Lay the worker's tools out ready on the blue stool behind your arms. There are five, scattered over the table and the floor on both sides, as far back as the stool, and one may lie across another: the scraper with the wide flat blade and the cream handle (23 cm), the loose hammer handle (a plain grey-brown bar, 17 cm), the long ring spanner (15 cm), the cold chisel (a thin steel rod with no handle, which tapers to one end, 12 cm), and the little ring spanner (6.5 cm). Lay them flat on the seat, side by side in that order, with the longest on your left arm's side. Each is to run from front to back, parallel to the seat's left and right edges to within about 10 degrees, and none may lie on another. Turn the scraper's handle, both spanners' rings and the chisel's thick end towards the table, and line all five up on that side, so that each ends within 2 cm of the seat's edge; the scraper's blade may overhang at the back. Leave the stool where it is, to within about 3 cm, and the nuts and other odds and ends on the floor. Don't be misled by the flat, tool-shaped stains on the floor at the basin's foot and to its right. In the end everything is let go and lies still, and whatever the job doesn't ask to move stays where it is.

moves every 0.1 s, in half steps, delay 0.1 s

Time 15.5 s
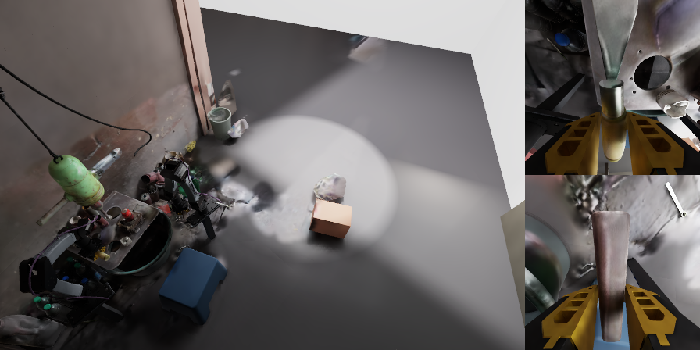C551 R361874472509600501591491541029 L277836383504600497538501592029

R494460417491492489490
R498460415491492489490
R502462414491492489490
R507462415493490490490
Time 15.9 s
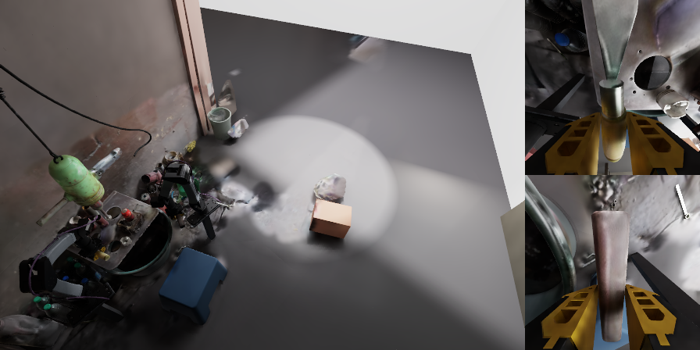C551 R357868460509600503586491551029 L277836383504600497538501592029

R509464415494490489490
R511466413494490489490
R515470412496490490490
R519472413496490490490
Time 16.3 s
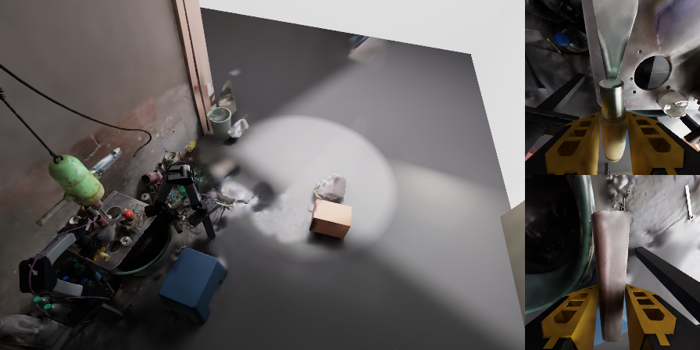C551 R355862446509600503579491561029 L277836383504600497538501592029

R523476415497490492490
R523478415497490492490
R526482415497490492490
R529486414497490492490
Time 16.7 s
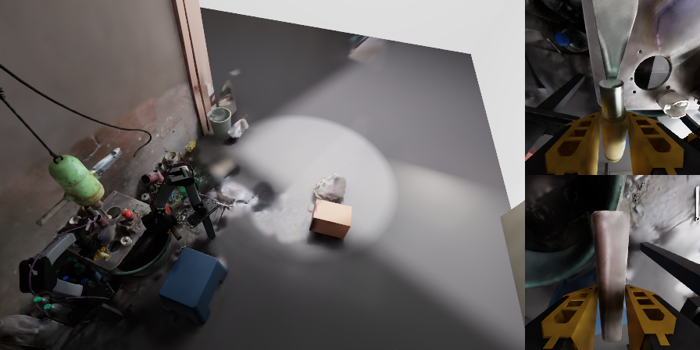C551 R356857432506600503572493570029 L277836383504600497538501592029

R533492419498490490490
R538498420503488489490
R538500420503488489490
R536502419503488491490
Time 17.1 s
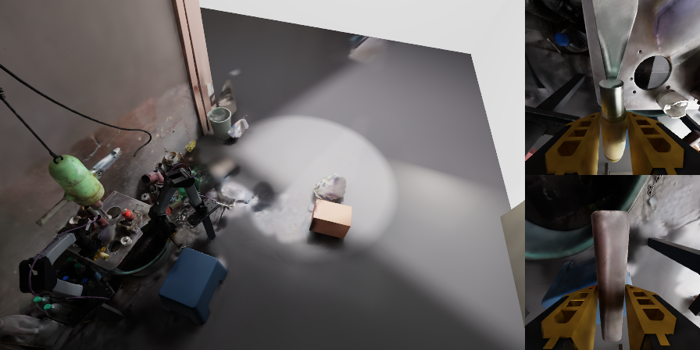C551 R360854415504600502562496578029 L277836383504600497538501592029

R536502421503488491490
R535504423503488491490
R535506423504488493490
R535508423504488493490
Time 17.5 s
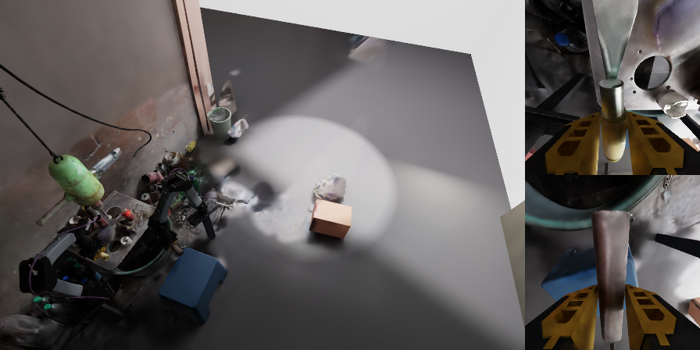C551 R364852401502600501554498584029 L277836383504600497538501592029

R535508423504488493490
R534510424506486494490
R532510426506486494490
R531512427507486496490
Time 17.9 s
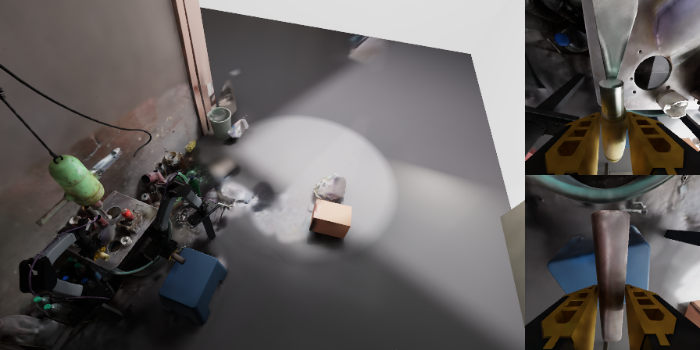C551 R368851388501600499547500588029 L277836383504600497538501592029

R530514431507486496490
R527516440508488497490
R522518457508490497490
R518520467510492498490
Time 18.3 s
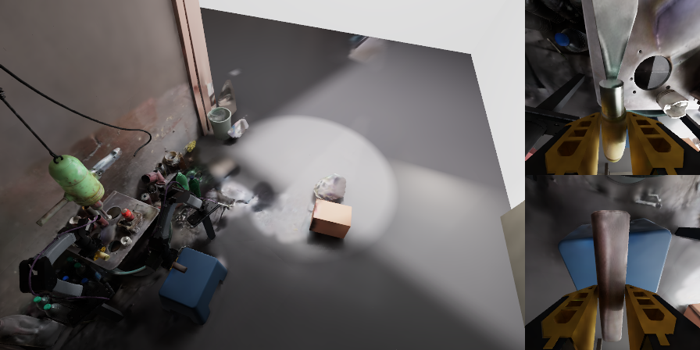C551 R372849375500600498539502592029 L277836383504600497538501592029

R514522477510494498490
R511522477510494498490
R509524481510496498490
R508524486510496498490
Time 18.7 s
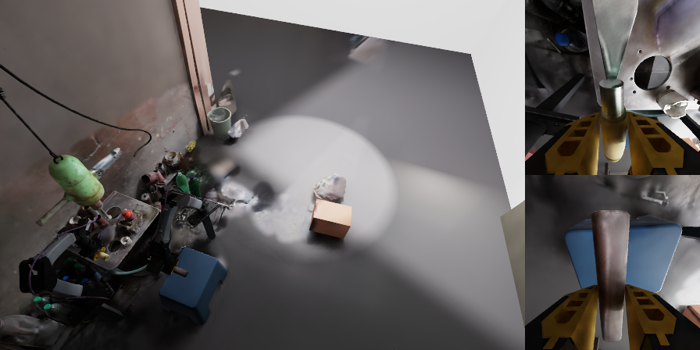C551 R374849369500600497535502594029 L277836383504600497538501592029

R507524490510496498490
R505524491510496498490
R505526489508496500490
R505526489508496500490
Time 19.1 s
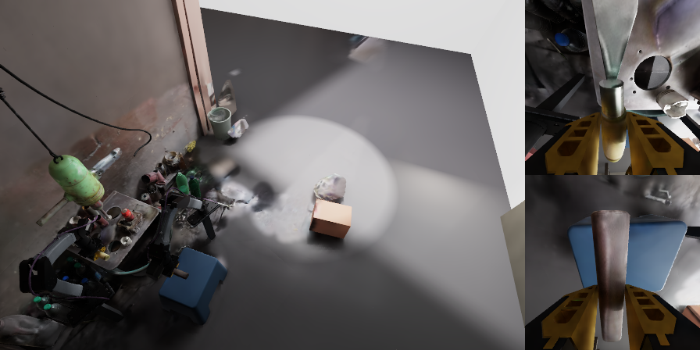C551 R375848366500600497533503594029 L277836383504600497538501592029

R506528494508496500490
R504526498508498500490
R500528503510498498490
R500526503510498498490
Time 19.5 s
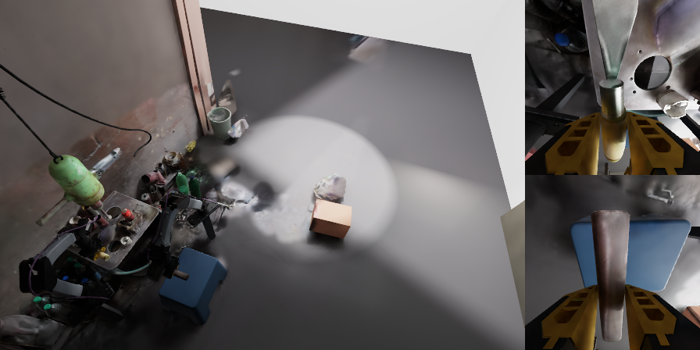C551 R376848365500600497532503595029 L277836383504600497538501592029

R500528503510498498490
R500528503508498500490
R502524504508500500490
R500514503
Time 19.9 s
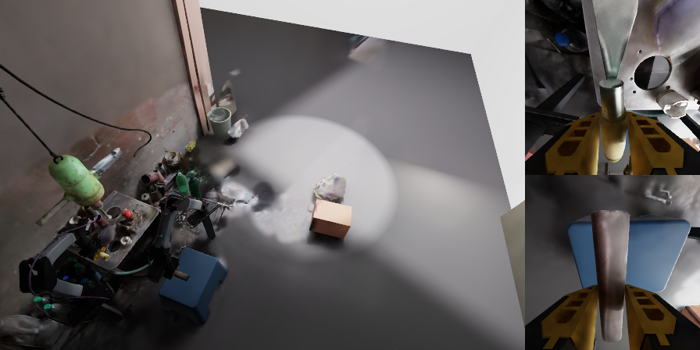C551 R376850365500600500532500595029 L277836383504600497538501592029

hold
hold
hold
hold
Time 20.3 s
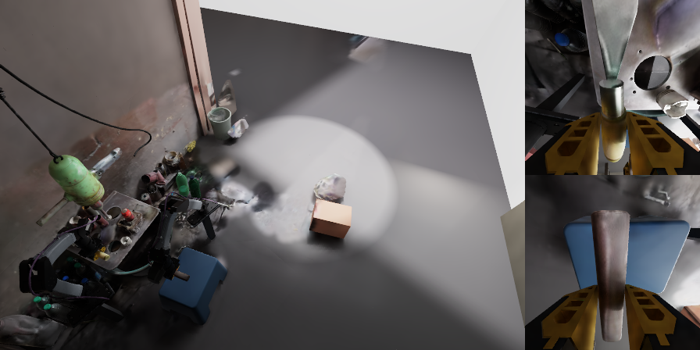C551 R376852365500600501532499595029 L277836383504600497538501592029

hold
R504530496
R508558491500498500490
R508558491
R505572489
R504580490
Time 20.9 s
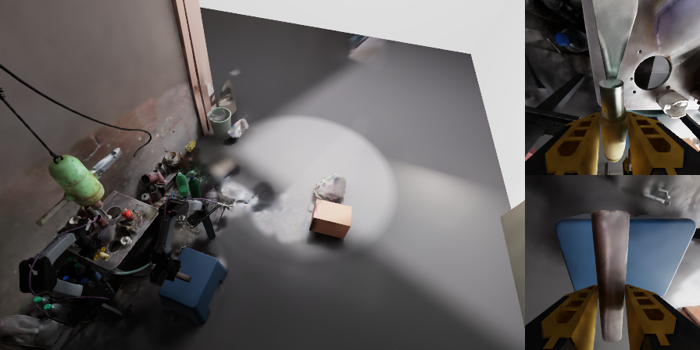C551 R377857365501600504531496595029 L277836383504600497538501592029

R503592489494502500490
R503592491494502500490
R500582492493502502490
R498562490490502502490
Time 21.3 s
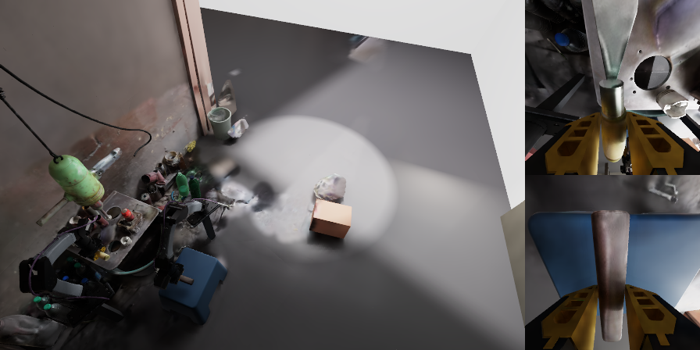C551 R378871365501600505530495595029 L277836383504600497538501592029

R498550490490502502490
R500534492493502502490
R500524494494502500490
R500516497
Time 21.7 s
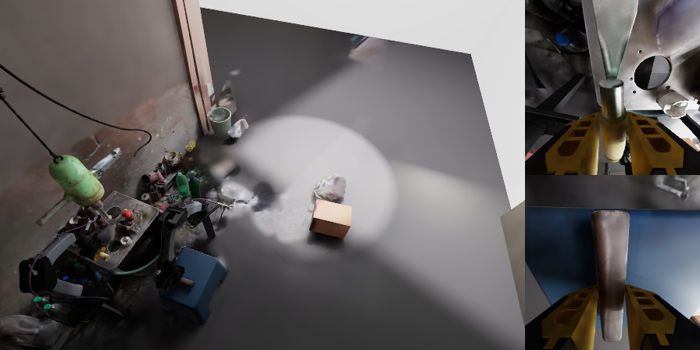C551 R378876364500600503530497595029 L277836383504600497538501592029

R499512499
R500512500
R500512500
R500510503497502500522
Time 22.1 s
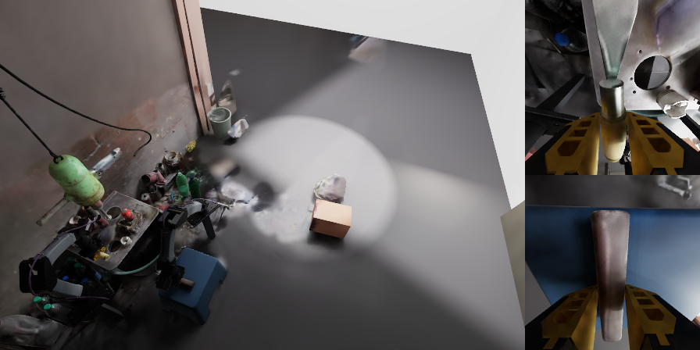C551 R378877363500600502530498595029 L277836383504600497538501592029

R502508504499502499522
R502506504499502499520
hold
hold
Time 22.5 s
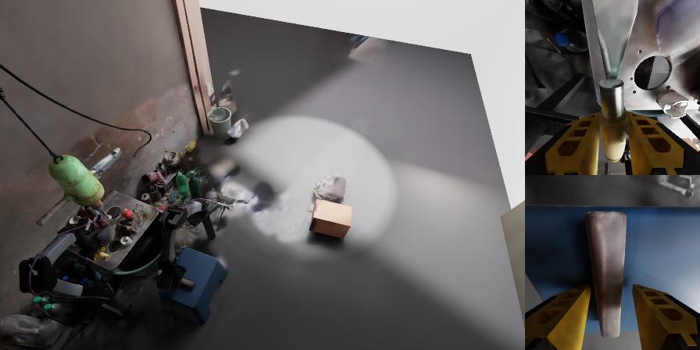C551 R378878364500600501531499595050 L277836383504600497538501592029

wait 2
L504498498500502500490
L506498497501506501490
R501488496499500499500 L514494494501512501490
R500478492494500500500 L522490491501518501490
R498450482490500502500 L529486487503526503490
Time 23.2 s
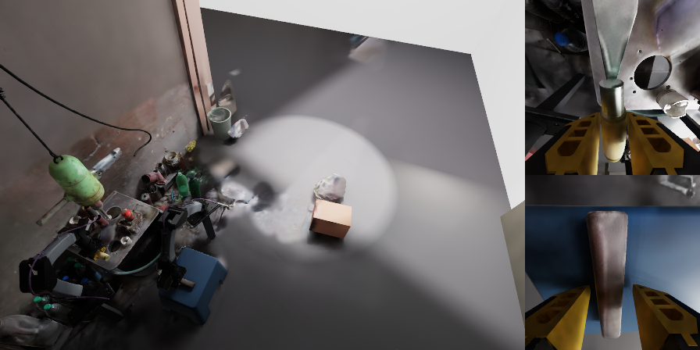C551 R378878364500600501531499595050 L277836383504600497539501592029

R495422473483500503500 L532482484503530503490
R492404468480500503500 L526480481503528503490
R484402499482498502500 L528478477503530503490
R481416537489496500500 L531476474502534504490
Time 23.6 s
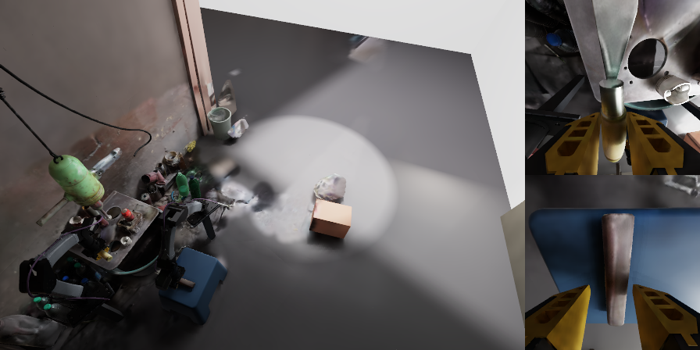C551 R377870361498600494531506595050 L283835383504600498552500586029

R479432571497494497500 L533476474502540504490
R481452551497494497500 L522480477502530504490
R480458550496492499500 L519480480503530506490
R483464558494490497500 L524476481503532506490
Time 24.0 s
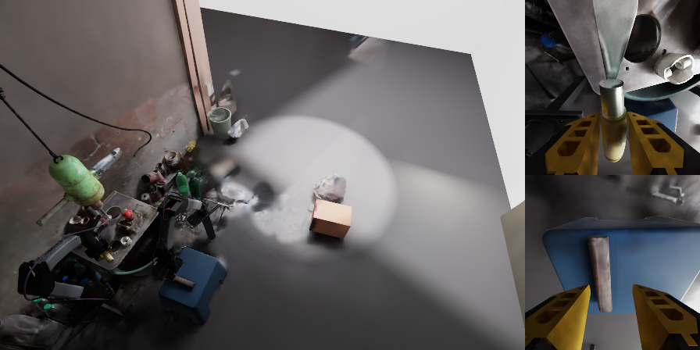C551 R374865371499600495532505595050 L288834381504600498564500577029

R479466571494490497500 L529474481504538507490
R470464569490490499500 L531472482504540507490
R467464560486488500500 L528470485507540507490
R472468559486486500500 L528470488509540505490
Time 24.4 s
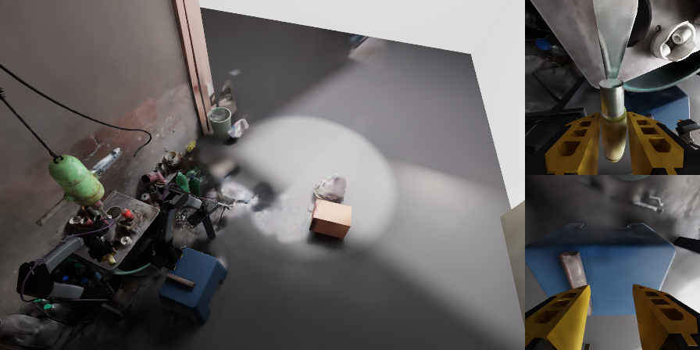C551 R371864387502600499531501595050 L294833378502600496577501564029

R472472559486486500495 L528468491509542505490
R473474560487486502495 L528470494510542504490
R473476560487486502500 L530470495510542504490
R475476561487486502500 L530474495509540503490
